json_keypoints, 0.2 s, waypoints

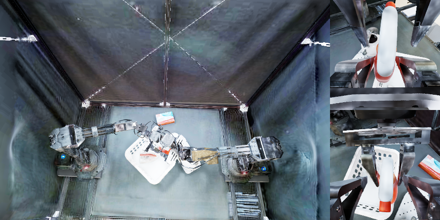R 39 2 283, 34 62 -70, 87 -49 -1, 60. L 49 6 231, -37 -71 -60, -88 47 0, 39. Camera -235 6 1261, 45 -1 -89, 3 -100 2
{"right": {"points": [-2.0, -73.4, 367.0, 3.7, 21.0, 282.9, 74.0, -18.0, 282.3]}, "left": {"points": [93.8, 90.3, 303.4, 23.1, 19.4, 231.1, 74.8, -8.2, 231.4]}}

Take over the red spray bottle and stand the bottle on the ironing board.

{"right": {"points": [-7.1, -87.8, 382.4, -1.3, 6.4, 297.8, 69.8, -33.6, 297.4]}, "left": {"points": [95.0, 85.4, 299.8, 40.3, 6.4, 227.2, 57.8, -3.3, 227.3]}}
